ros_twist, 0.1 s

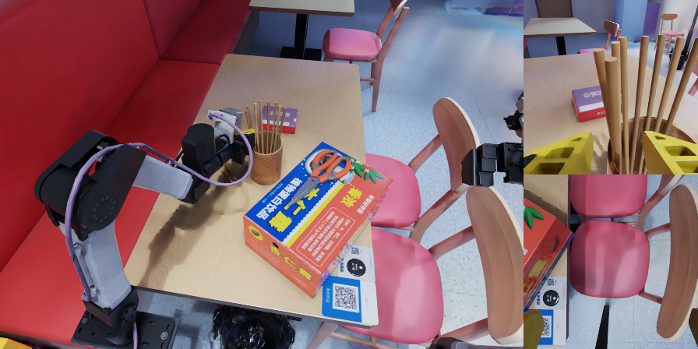R 275 -353 319, 47 0 -88, 2 -100 1, 94. L 475 142 182, 92 -38 -11, -37 -93 7, 33. Camera -122 -4 725, 64 11 -76, 16 -99 0

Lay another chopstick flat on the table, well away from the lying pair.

right_twist: {linear: {x: 0.000, y: 0.000, z: 0.000}, angular: {x: 0.00, y: 0.00, z: 0.00}}
right_gripper: {position: 0.094}
left_twist: {linear: {x: 0.040, y: -0.017, z: -0.007}, angular: {x: 0.01, y: 0.02, z: -0.01}}
left_gripper: {position: 0.035}
